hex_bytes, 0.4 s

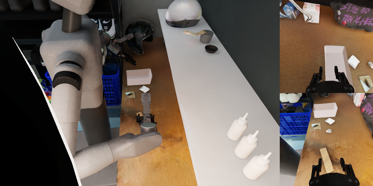R 26 762 615, -3 56 83, 100 0 4, 54. L -43 752 1091, 75 66 -5, 9 -17 -98, 36. Camera 873, 0 69 72, 100 0 0

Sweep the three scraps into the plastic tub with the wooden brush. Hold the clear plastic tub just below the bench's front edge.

7FB7D68298327DF7E33F27D67E17E68008008007E2
